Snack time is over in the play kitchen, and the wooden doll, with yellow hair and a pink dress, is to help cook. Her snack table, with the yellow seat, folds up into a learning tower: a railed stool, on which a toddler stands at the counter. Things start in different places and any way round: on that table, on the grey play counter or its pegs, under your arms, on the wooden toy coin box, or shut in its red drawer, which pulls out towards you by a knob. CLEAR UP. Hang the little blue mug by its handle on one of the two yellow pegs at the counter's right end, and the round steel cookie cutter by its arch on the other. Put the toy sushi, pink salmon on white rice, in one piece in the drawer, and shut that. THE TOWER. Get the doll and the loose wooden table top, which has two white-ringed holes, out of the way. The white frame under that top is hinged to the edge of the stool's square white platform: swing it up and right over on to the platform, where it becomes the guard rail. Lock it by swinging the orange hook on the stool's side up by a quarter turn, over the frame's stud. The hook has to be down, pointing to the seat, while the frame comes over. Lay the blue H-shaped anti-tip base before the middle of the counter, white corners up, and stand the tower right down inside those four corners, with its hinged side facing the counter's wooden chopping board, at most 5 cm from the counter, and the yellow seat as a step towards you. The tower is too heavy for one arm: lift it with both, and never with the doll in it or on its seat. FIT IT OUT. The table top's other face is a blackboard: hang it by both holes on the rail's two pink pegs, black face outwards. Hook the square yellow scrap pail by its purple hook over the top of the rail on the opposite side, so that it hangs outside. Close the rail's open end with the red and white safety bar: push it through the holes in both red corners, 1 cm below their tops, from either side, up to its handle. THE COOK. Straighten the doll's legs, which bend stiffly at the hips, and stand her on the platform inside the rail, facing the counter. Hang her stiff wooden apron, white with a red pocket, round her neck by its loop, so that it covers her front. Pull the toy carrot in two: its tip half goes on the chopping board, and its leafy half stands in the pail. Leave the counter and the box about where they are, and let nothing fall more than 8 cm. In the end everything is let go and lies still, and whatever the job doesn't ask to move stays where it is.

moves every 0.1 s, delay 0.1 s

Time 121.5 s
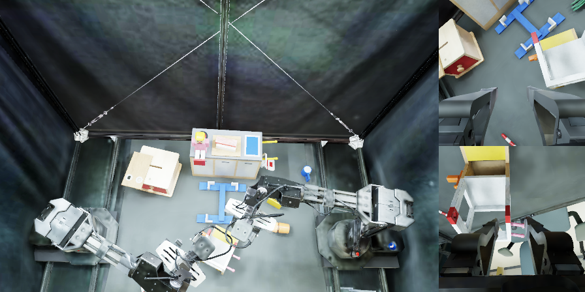C564 R517755298479587455589499455031 L476752290509580559426466558034

R496507488 L516499496492492488500
R500500493 L518498495490490486500
R501497495 L522500496488488484500
R501497495 L523502497488488484500
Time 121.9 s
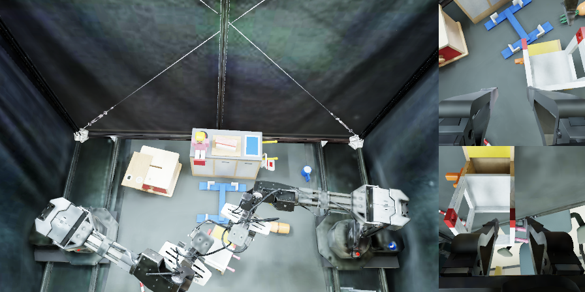C564 R514759296478587455590500457031 L481753288515584552416483551034

R501496495 L519506502491492488500
R502497496 L513508505495496494500
R501496495 L507510507498498497500
R502496495 L504510506
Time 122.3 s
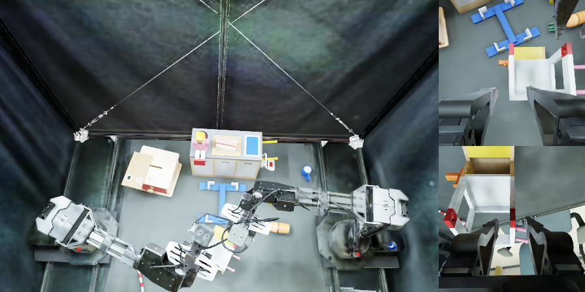C564 R514759296478587455590500457031 L487754288521586546410498544034

R501496495 L504509506
R501496495 L504508507
R501496495 L504509507
R502496495 L504510507
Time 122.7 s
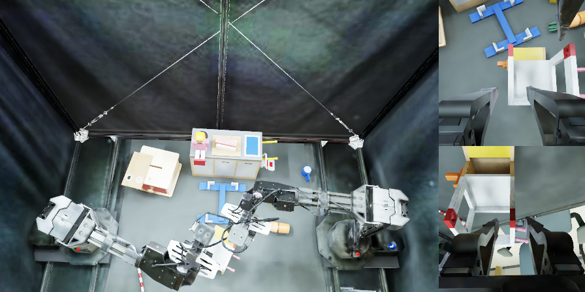C564 R514759296478587455590500457031 L488757289521586546410499544034

R502496496 L504507505
R502497496 L503505504
R502497497 L502505504
R502496496 L502505504
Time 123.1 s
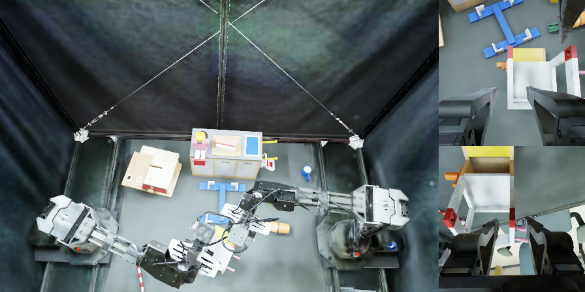C564 R514759296478586455590500457031 L488759290522586546410499544034

R502496497 L501504504
R501497497 L502504503
R501496496 L502503503
R501497496 L502503503
R502496496 L502504503
R502496497 L502503503
R501496497 L502504503
R501496497 L502503503
R501496497 L502504503
R501496497 L502503503
R501496496 L502504503
R501496497 L502504503
R500502494 L503510506
R499506492 L505513509499499499500
R499509490 L505515510
R499505492 L504512508
R500505493 L503511506
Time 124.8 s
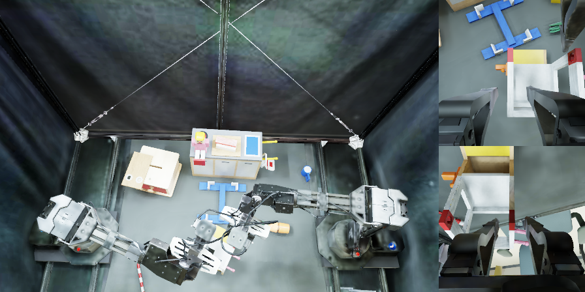C564 R514761295478586455590500457031 L489761292522586545410500543034

R499504494 L503510505
R499505493 L503512507
R499505493 L503512508
R499506493 L504513507
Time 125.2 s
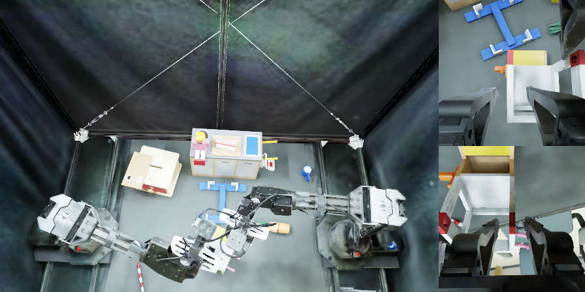C564 R513764293478586455590500457031 L490763293523586545410501543034

R500504494 L504511506
R501502495 L503510505
R501499496 L502508504
R501498497 L502507503
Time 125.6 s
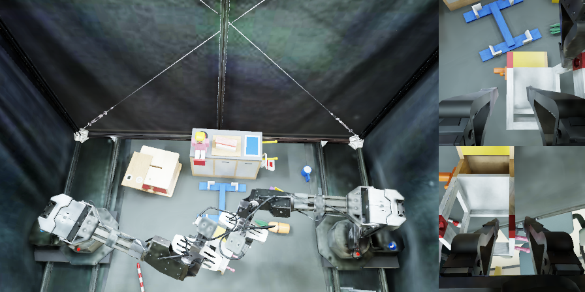C564 R513765292478586455590500457031 L490765294523586545410501543034

R501498497 L501506503
R501498498 L501507503
R502499497 L501506503
R501498498 L501506503
R501498498 L502507502
R501497498 L501507503
R501498498 L501505502
R501498498 L501505502
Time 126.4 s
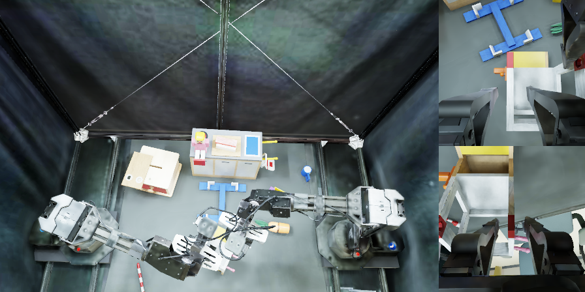C564 R513766292478586454590500457031 L490765294523586545410501543034

R501498498 L501504503
R501498499 L501504503
R501497498 L501504502
R500498499 L501503502
R501497499 L501504502
R500497500 L501503502
R500497500 L501503502
R500497500 L501504502
R500497500 L500504501
R500497500 L501502501
R500497500
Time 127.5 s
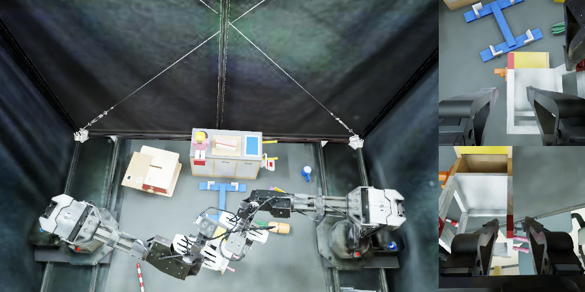C564 R513766291479586454590500457031 L490766295522586545410501543034

R500497500
R500496500
R500497500
R500497500
R500497500500501500468 L500500501500500500467
R500497500500501500468 L500500499500500500467
R500497500500500500483 L500500500500500500481
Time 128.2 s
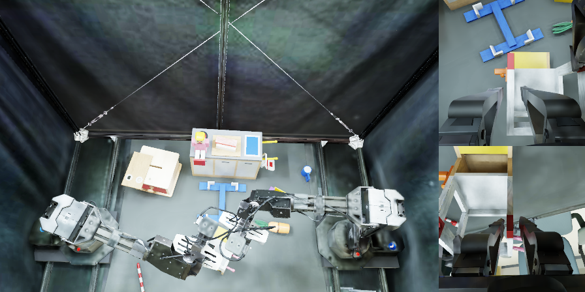C564 R513766291479586454590500457018 L490766295522586545410500543020

R500498501500500500493 L500500500500500500493
R500497500500500501493 L500500499500500500493
R500497500500500500493 L500500500500500500493
R500496500
R500497500
R500497500
R500497500
R500497500
R500497499
R500497500
R500497500
R500497500
R500497500
R500497500
R500497500
R500497500
R499478499 L499481500
R499459499500501501493 L499461501
R497459496500509502493 L499460503500508500493
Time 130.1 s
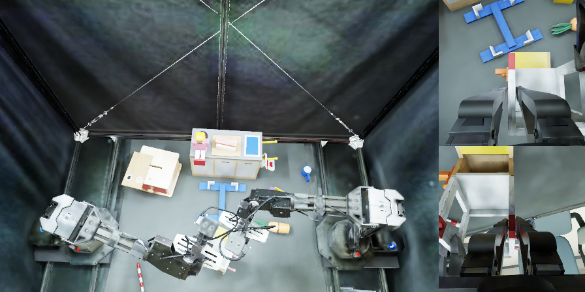C564 R513765292479586454590499457008 L491766295522586545410500543008

R495465493500516503493 L499466506500516499493
R494478491500520503493 L499477508499520498493
R492486491500521503493 L499485508499521498493
R491491492501521503493 L499491508499521498493
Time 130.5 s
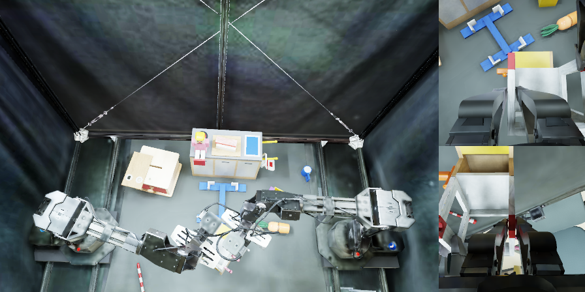C564 R512755289472587459580497440008 L491756297529586542419498559008

R492494492501521503493 L500493509499521498493
R491494493501521504493 L502494509499521498493
R491494494501521504493 L502494508499521498493
R491494494501521503493 L503493507498521498493
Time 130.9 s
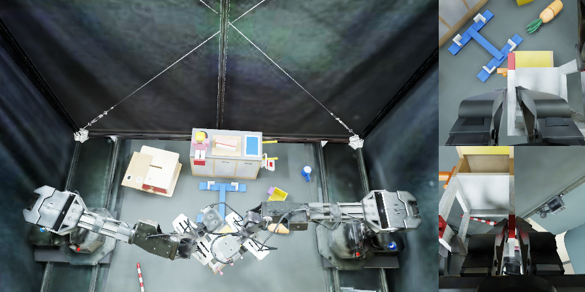C564 R510754286462587469561498421008 L492756300538587532438498579008

R491494494501521503493 L503492507498521498493
R490494495501521503493 L504492507498521498493
R490494495501520504493 L504493506498521498493
R490494496501520503493 L505493505498521498493
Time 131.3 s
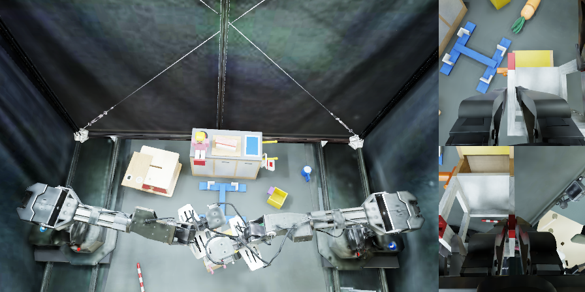C564 R508754285456587479540498408008 L493756302544587522459498591008

R489494496502520503493 L505492504498521498493
R488495496502520502493 L505493502498521498493
R487495496502520503493 L504493501498520498493
R487494497501520503493 L505494501498520499493
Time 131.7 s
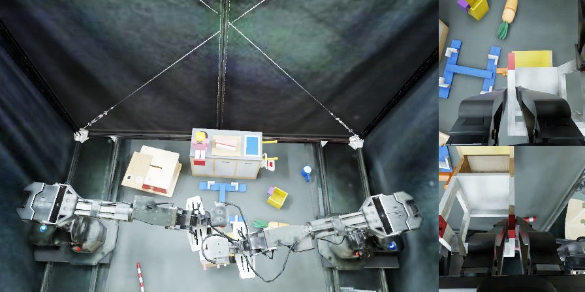C564 R505754283451587494510499401008 L496756304549587507489498599008

R487494497501520502493 L506494501498521499493
R488494498501520502493 L508493500498522499493
R488495498501521502493 L508495498498522499493
R489496498501521501493 L509495498498521499493
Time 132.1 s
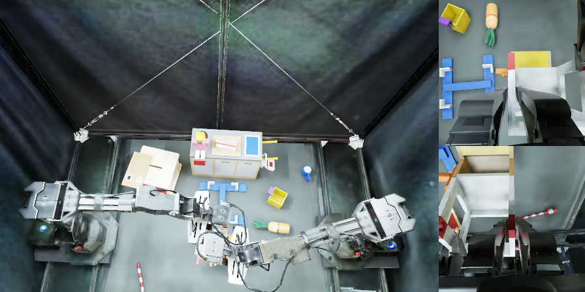C564 R501754283451587508483500401008 L498755305550587493515499599008

R489495498501520501493 L509495497498521499493
R490495499501520502493 L510494497498521499493
R490495501502521502493 L510494497498521500493
R490494501502521502493 L510494497499522500493
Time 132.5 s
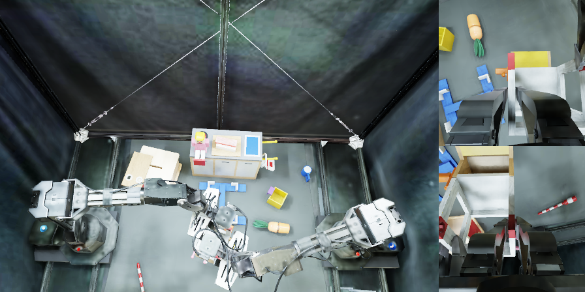C564 R498754283455587521458500409008 L501755305546587481540499591008

R490494502502520501493 L509495496498521500493
R490493502501520501493 L509495495498521500493
R491494503502520501493 L509494495498522500493
R491494503502520502493 L509494493498521499493
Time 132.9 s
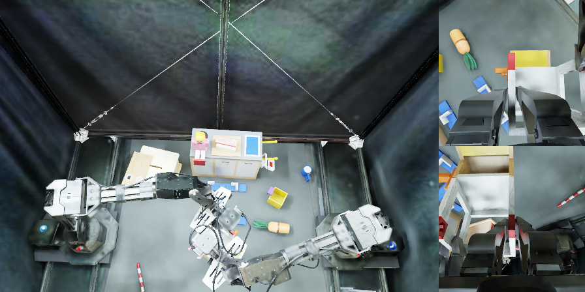C564 R495755284463587532435500424008 L504755304539587469563499577008

R492493502502520502493 L508493493498521499493
R494496500502512502493 L505496493498513499493
R496498499502505502493 L502499495498506499493
R497500499 L500501497498502499493
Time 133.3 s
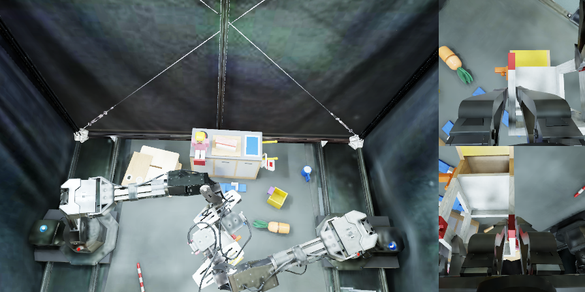C564 R493755285471587539420501439008 L506756303531587462578499563008

R497501498 L500502496
R497502498502499502493 L499503496
R498501498502499502493 L500502496
R498499498502499502493 L500499497
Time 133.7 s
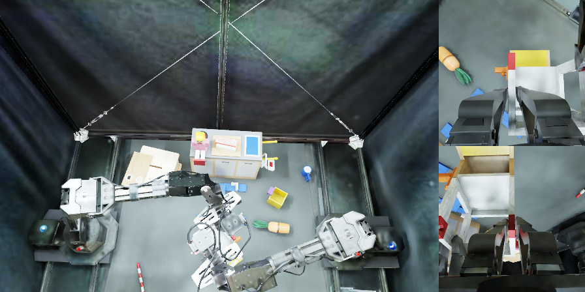C564 R493757285472587540420501440008 L506758303530587462579500562008

R498496498502498502493 L499497497
R499496498502498502493 L500498497
R499496498502498502493 L500497497
R499495498502498502493 L500496497
R498494498502498502493 L500496496
R498494498502498502493 L500496497
R499495498502499502493 L500496498
R498494498502499502493 L500496497
R499494498502498502493 L500495496
R499495499502499502493 L500495497
R498494498502498503493 L500495497
R498494498502498503493 L500495497
R499494498502498502493 L500495497
R499493499502499502493 L500495497
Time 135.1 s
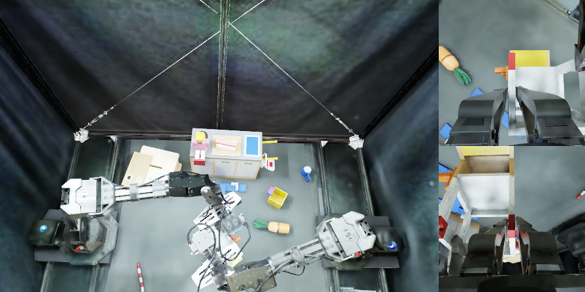C564 R492758285472587540420501440008 L506759302530587461579500562008

R499494498502499502493 L501495498
R499494499 L501496498
R499494499 L500495498
R500500499501499502493 L501501499498499498493
R500505499500498501493 L502506499497499498493
R500507499 L501509500498499498493
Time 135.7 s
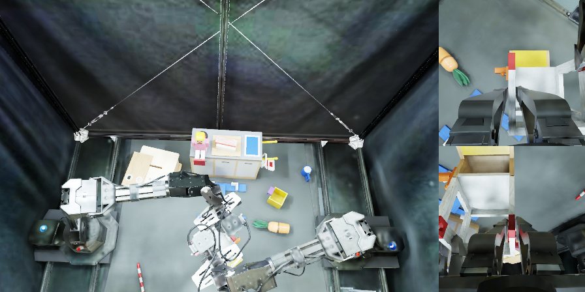C564 R493759284472588539420501440008 L506760302531587460579500562008

R500506500 L501508500
R499505501 L501506501
R499502502 L501502502
R498501502 L501503501
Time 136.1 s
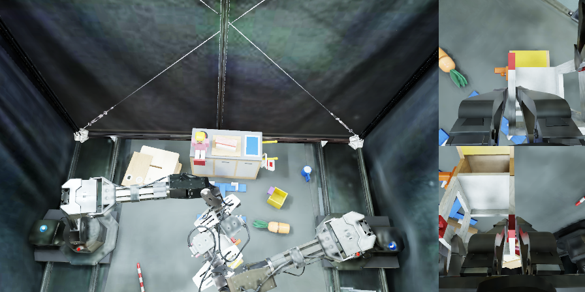C564 R493763284472588538421501439008 L506764301532586460578500562008

R499503502 L501505501
R499504502 L500506501
R499505502 L501506501
R498502503 L501504502
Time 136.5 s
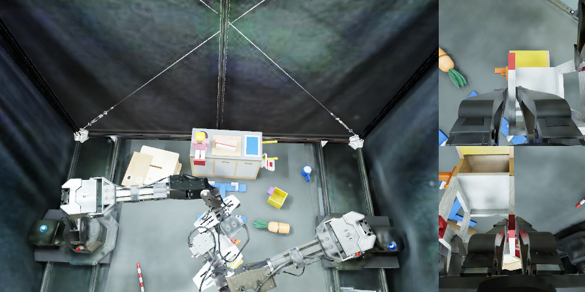C564 R493765284472588538421501439008 L506766301532586460578500562008

R499501503 L500502502
R499501503 L499503502
R498500503 L499502502
R498500503 L499502502
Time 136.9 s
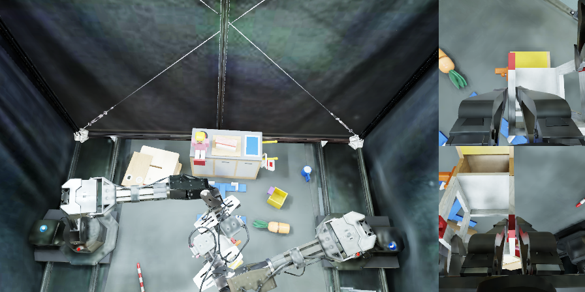C564 R493765283471588538421501439008 L507766301533585459578500562008

R498500503 L500502502
R498501503 L499502502
R499501503 L499502503
R498500503 L499502503
R499501503 L499502502
R499501503 L500502503
R498501503 L500502502
R498500504 L500502502
R498500503 L499502502
R499501503501500501517 L499502502499500501517
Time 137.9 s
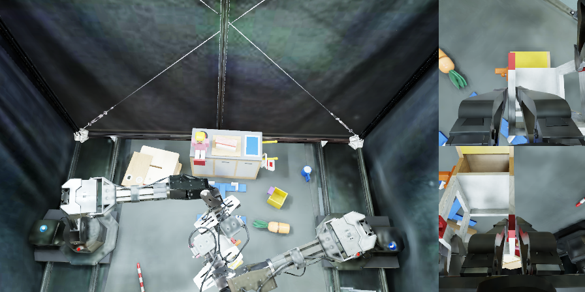C564 R493765283471587539421501439008 L507766301533585459578500562008

R499501502501500501517 L499502502499500501517
R499500502500501500513 L500501502500500500514
R499499503
R499499502
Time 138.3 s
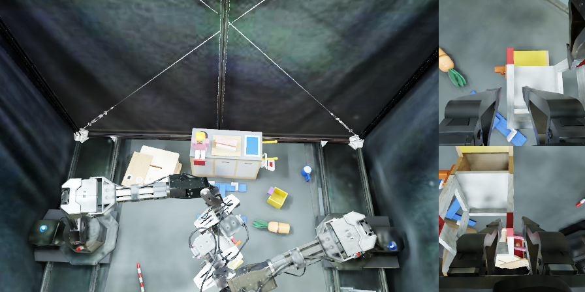C564 R493766284471587539421501439023 L506766302532585459578500562024

R498498502
R498498502 L501502500
R503485496
R507473489
R517476479499499502500 L496492504
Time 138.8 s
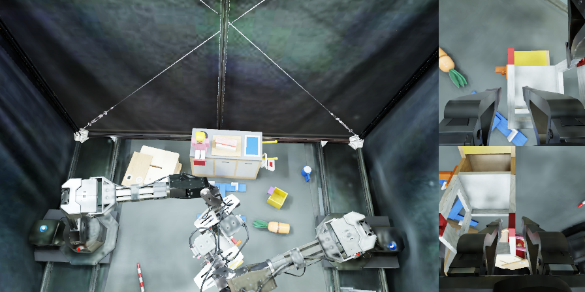C564 R494765284472587540420502439023 L506766302533585459578500562024

R524482472497497505500 L493481508
R524491475497497504500 L492477511
R524503478496497503500 L493472504503499501500
R526512481495497503500 L492470495506499502500
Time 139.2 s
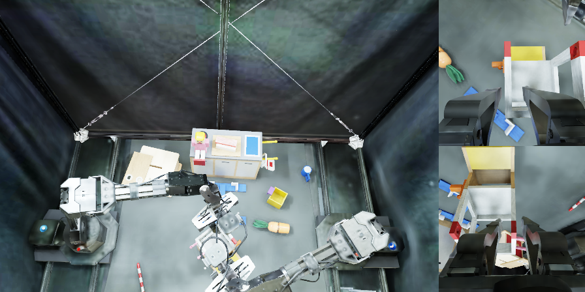C564 R502761275469588537422499438023 L504764304529586459579503562024

R528517480494497503500 L491471489508500503500
R521512484495497502500 L494475486507501502500
R516515481493496502523 L494479481508501503500
R514520477490495502523 L494482479510500504500
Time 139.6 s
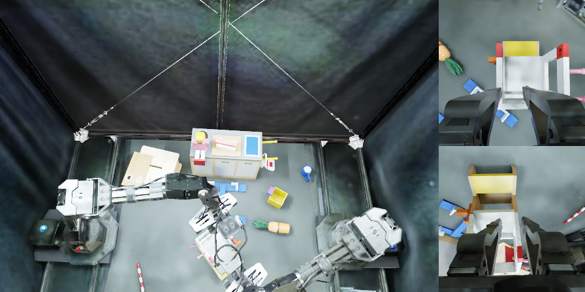C564 R510767269466589530424493435028 L501759302524591467578503562024

R515524472487494503512 L493482475511501505500
R510515480491495502500 L496486480508501503500
R508515478489495502500 L495488479509501505508
R506518474487495503500 L494490477511499508508
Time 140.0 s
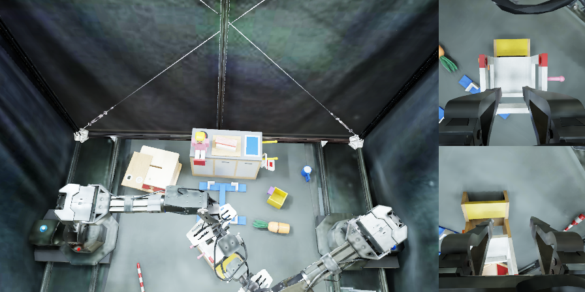C564 R514774262463591519428484433045 L498755295518595476579501561024

R506518474487495503500 L493490476511500507505
R508519470484495503500 L492492470513501508500
R509519467481495504500 L491494469515500510500
R507513476486497504500 L493495475511500507500
